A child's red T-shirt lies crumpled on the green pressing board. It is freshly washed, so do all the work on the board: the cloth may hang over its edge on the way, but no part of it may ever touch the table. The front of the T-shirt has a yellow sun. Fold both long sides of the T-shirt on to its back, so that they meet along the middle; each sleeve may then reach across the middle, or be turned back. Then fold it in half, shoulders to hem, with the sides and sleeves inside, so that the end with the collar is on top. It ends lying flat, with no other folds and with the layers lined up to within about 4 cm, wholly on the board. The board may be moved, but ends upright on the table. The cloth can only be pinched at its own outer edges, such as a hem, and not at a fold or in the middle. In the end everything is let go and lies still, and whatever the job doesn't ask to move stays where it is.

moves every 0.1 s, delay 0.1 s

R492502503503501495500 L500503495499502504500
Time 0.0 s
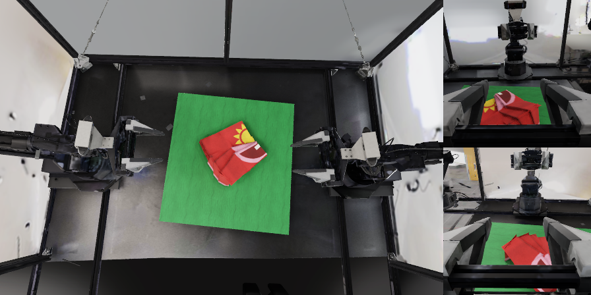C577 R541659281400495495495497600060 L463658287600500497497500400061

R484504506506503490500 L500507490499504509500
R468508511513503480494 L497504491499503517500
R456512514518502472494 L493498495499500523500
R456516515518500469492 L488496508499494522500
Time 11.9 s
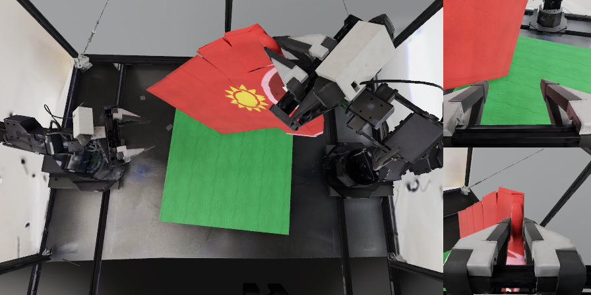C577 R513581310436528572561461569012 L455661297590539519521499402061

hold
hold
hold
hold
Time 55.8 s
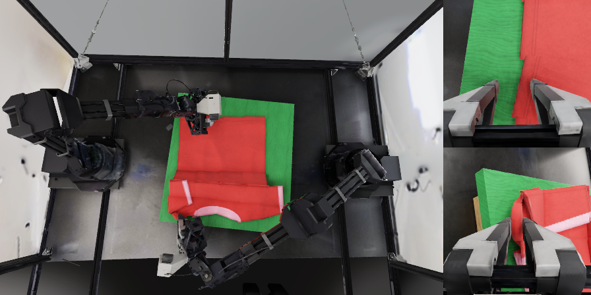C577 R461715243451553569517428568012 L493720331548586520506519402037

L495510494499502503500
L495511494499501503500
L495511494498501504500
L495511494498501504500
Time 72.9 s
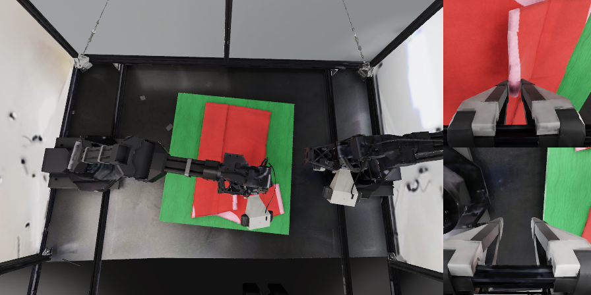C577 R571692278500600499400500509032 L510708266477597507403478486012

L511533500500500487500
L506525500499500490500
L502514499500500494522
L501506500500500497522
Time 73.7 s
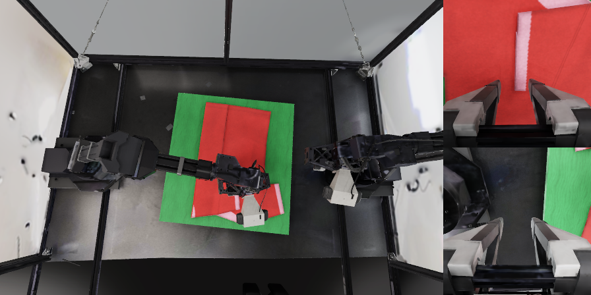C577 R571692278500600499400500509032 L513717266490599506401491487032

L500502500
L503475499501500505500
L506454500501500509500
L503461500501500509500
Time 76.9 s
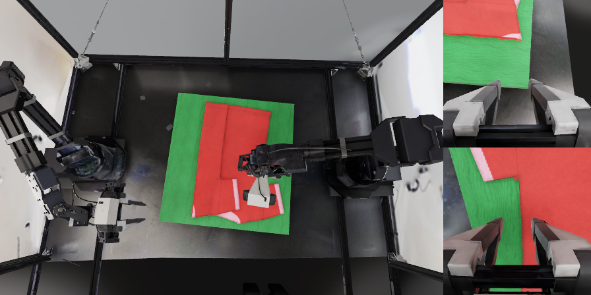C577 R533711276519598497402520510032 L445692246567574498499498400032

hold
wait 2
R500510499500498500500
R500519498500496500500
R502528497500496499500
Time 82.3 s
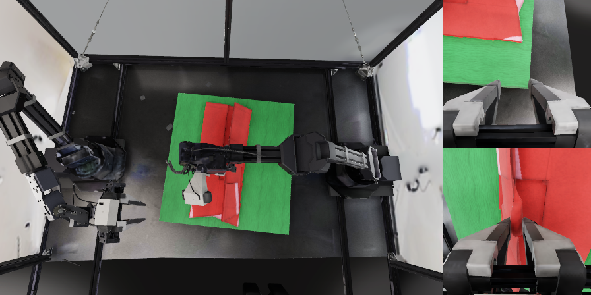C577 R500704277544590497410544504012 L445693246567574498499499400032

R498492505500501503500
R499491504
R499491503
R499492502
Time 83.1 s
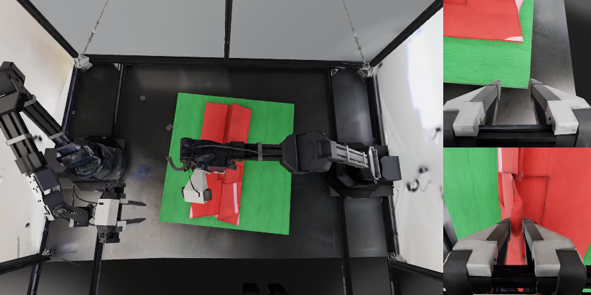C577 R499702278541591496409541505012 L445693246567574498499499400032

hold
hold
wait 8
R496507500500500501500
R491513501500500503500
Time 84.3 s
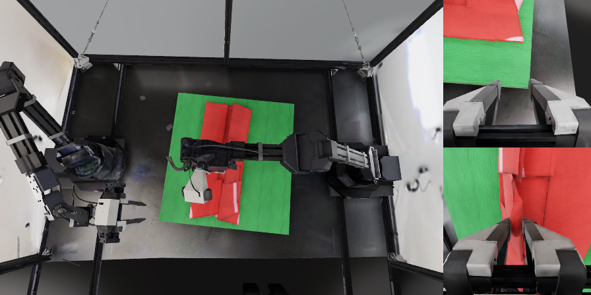C577 R499702278541591496409541505012 L445693246567574498499499400032

R488527501
R486539501
R490540501500500497500
R495536501500500495500
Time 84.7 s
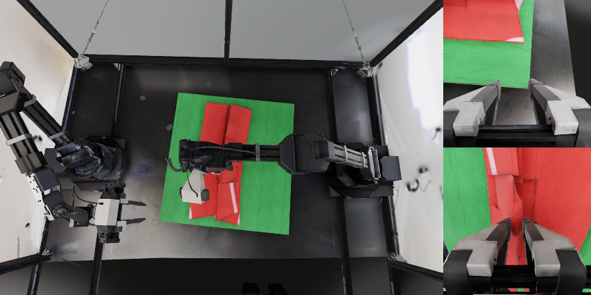C577 R496708278538592496408538505012 L445693246567574498499499400032

R497525501500500497521
R498518502500500498521
R499511500500500499514
R500510501
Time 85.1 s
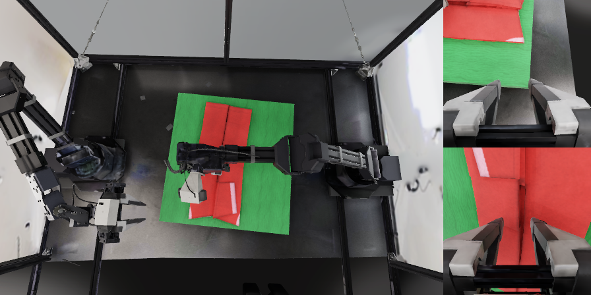C577 R495713278539592496408539505032 L445693246567574498499499400032

R501510501
R500509501
R500507501
R495481500500500507500
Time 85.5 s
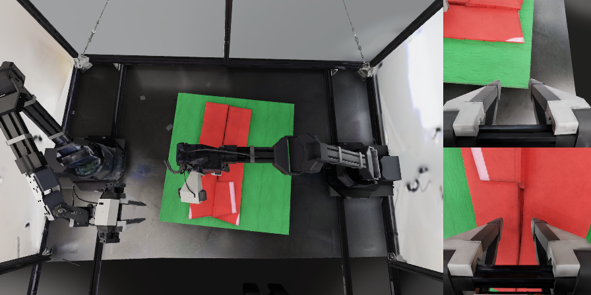C577 R495716278541591496409541505032 L445693246567574498499499400032

R490453501501500516500
R492454500505505515500
R496470497509510510500
R499488492516521509500
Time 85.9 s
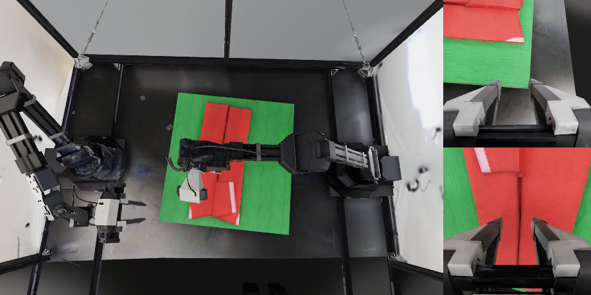C577 R492707279530595499405530510032 L445693246567574498499499400032

R499491487522529511500
R499488483525533516500
R500487483527534520500
R499486485525533525500
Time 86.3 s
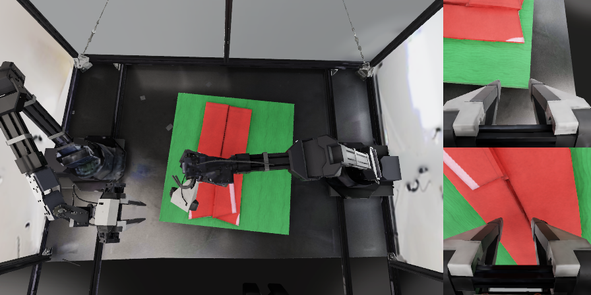C577 R491707278521596516415510551032 L445693246567574498499499400032

R500486486523531527500
R500485487519529531500 L510497498499498498500
R501485487517527533500 L519493496497496496500
R500483483513523536500 L540494493494492492500
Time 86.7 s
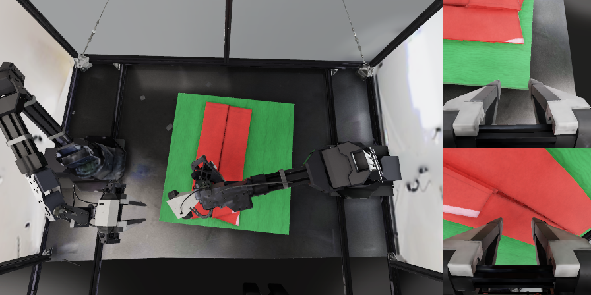C577 R490704275503592538446469579032 L446693246568574498499499400032

R501484481510521537500 L557496491491489489500
R501484478504518539500 L564516493490490491500
R503486476501515539500 L563534494490492493500
R504487473496511539500 L547537497493495497500
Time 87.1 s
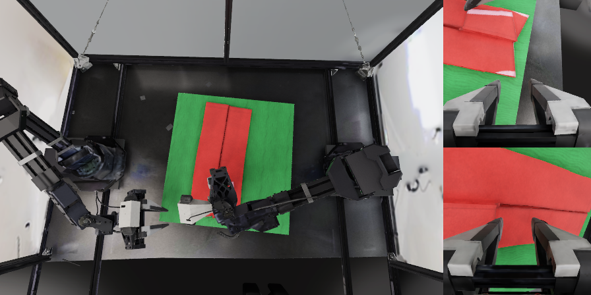C577 R491701270477583551490446584032 L464696242575566499510487401032

R506490470493509538500 L533532500495498499500
R509492466488506536500 L518516500
R512496463484503534500 L509505502
R517499460479500531500 L504498502
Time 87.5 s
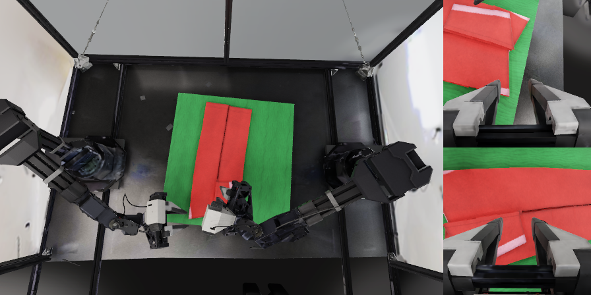C577 R494698261450572548526459588032 L474706241575566497512482402032

R522504458477498528500 L502497503
R525507458475497522500 L502496503
R529510459475495518500 L502496504
R525509467480495512500 L502497503
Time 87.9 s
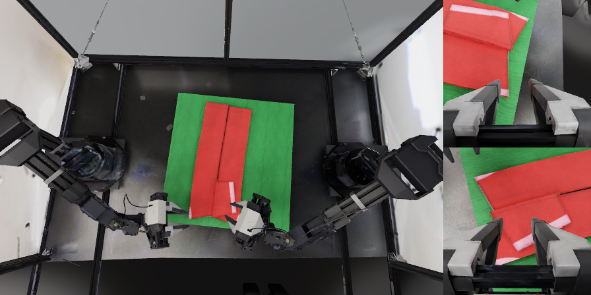C577 R503701246427563527536502593032 L475707241576565497512482402032

R519507476487495507500 L501497503
R511504486494496503500 L501497501
R504500493498497502500 L500497500
R501499496
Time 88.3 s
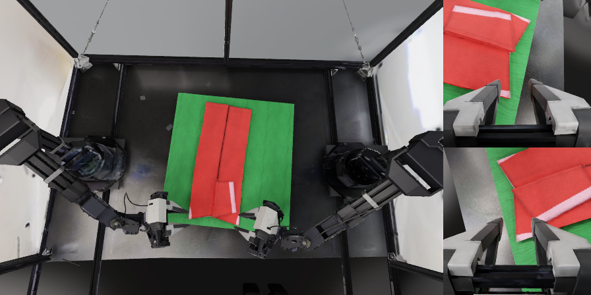C577 R507703241423561518533515593032 L475706242576565497513481403032

R501499497
R501500497
R501499497
R500499497
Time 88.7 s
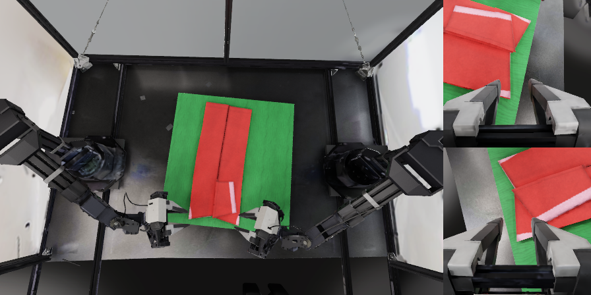C577 R508703241422561517532515593032 L475706242576565498513481403032

R501499497
hold
hold
hold
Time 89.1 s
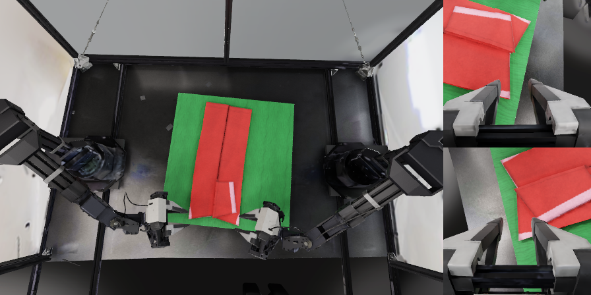C577 R508703240422561516531515594032 L475706242576565497513481403032

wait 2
R495507500 L505507501
R490514500500498500500 L509513501
R483525501500497500500 L515526502
R478533504501497499500 L517533503502501500500
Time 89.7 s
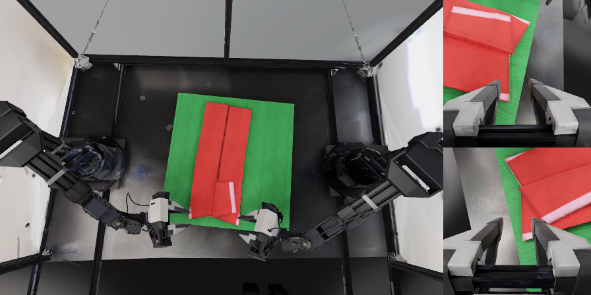C577 R506705239421560514529517594032 L477708241576565497513480403032

R483534506 L513534503
R490531505 L507531502
R494522503 L502523501
R497519504 L498521502502502502500
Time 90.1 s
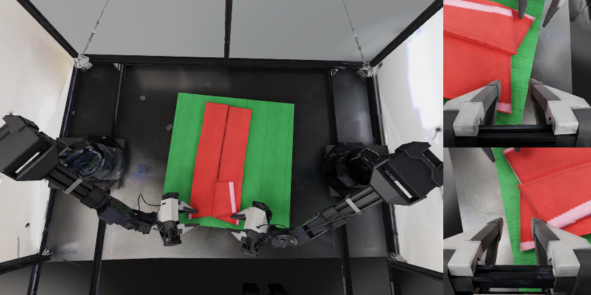C577 R502714239421560512527517595032 L482717241577564497513480403032

R499513505 L496514503
R499510505 L496511505
R500510505 L496511505502500503500
R500509505 L495511506502499503500
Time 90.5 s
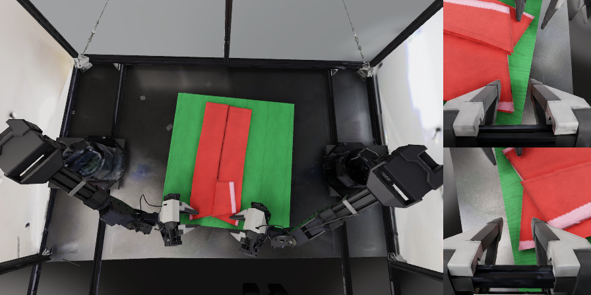C577 R501716239420559511526517595033 L482718240578563496511480403032

R500510506 L495510505
R500509505 L495511505502500503500
R501509505 L496510505
R501509505 L496509505
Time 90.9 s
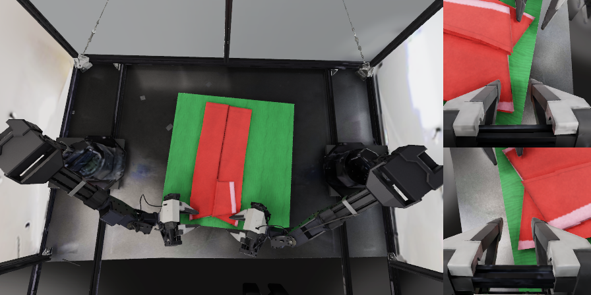C577 R501716239420559511526516595033 L482718241577563496511480403032

R501508505 L495510505
R500508505 L496509506
R501509505 L496509505
R501509505 L496510505
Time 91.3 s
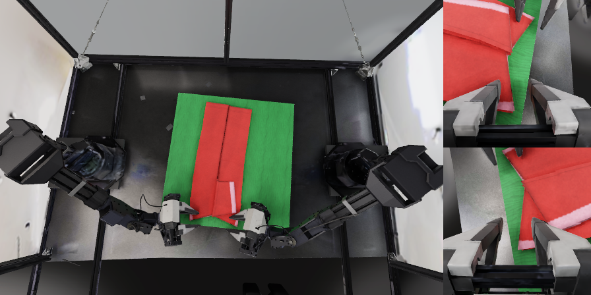C577 R501716239420559511526516595033 L482718240578563496510480403032

R500508505 L496509506
R500507505 L496509505
R500507505 L496508505
R500507505 L496508505
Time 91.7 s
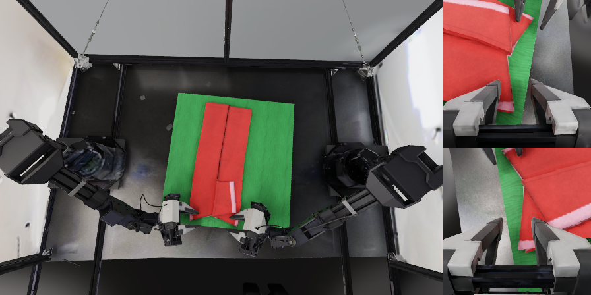C577 R501716239420559512526516595033 L482718240578563496510480402032

R501508505 L496508505
R500507505 L497508505
R500507505 L496509505
R500507505 L496508505
R500506505 L496508505
R500507505 L497508504
R500507505 L497508506
R500503505500501499491 L497504505
R500500505500502499491 L496500505
R501500504500501499471 L497500506500498502468
R501500503500501499475 L497501504500499501468
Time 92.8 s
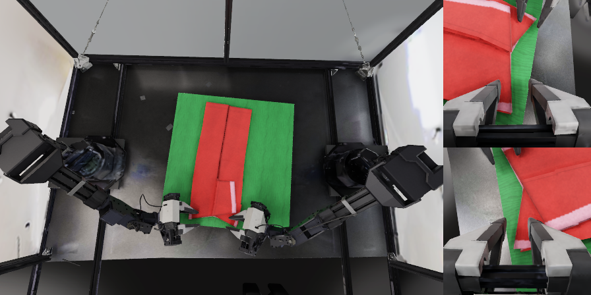C577 R501716240421560512527516595019 L482719241577564497511482402026

R500500502500501499488 L498501501500500501481
R500500502500501499488 L498500499500500500488
R500499501499501500488 L498500499500501500488
L497501498500501500488
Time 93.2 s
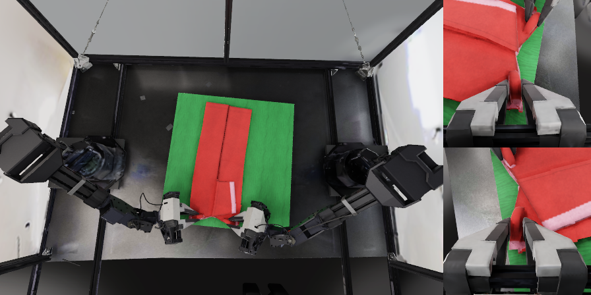C577 R501716240421560513527515595013 L482719242576565498513482403013

L498501500
hold
L498501500
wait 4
R500492502 L500492501
R500483504500499499490 L500485503500500501490
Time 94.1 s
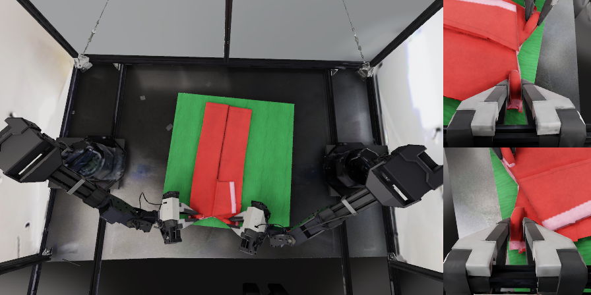C577 R501716240422561513528516595013 L481719243576565497512481402012

R500465509 L502466507500500502490
R499448512 L504449510
R498436516498500501490 L508437516497498500490
R498432519497501500490 L509432520496497500490
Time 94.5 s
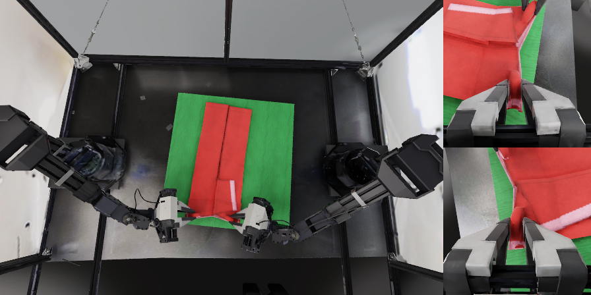C577 R503707243423563512526513596013 L480709245573568497510485402012

R499431527495501501490 L510432530494496500490
R499430533494501502490 L510433537493496500490
R500433542493501503490 L510434544491496499490
R501436547492500503490 L511435548490496499490
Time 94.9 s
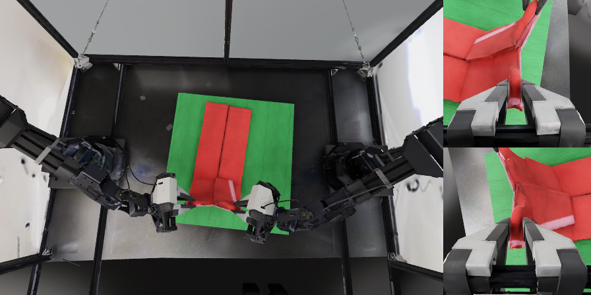C577 R504686253424565510527516595013 L481689255572570496511483402012

R502445553487500504490 L512446555486497499490
R502454558483500505490 L512454560482497499490
R503467561480500506490 L512465567478495499490
R502480543485501505490 L511474546483495498490
